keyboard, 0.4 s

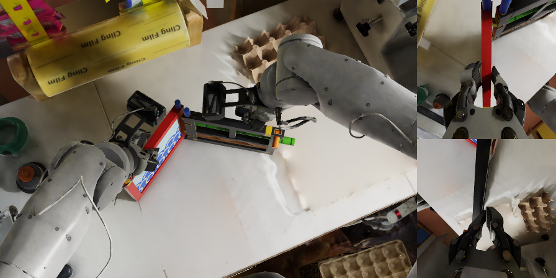R 80 906 337, -29 96 1, 4 0 100, 0. L -123 910 270, 27 86 44, 84 1 -54, 19. Camera 1063, 0 95 30, 100 0 0

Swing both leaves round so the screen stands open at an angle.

R> a7 s3 L> a2 w7 q2 x15
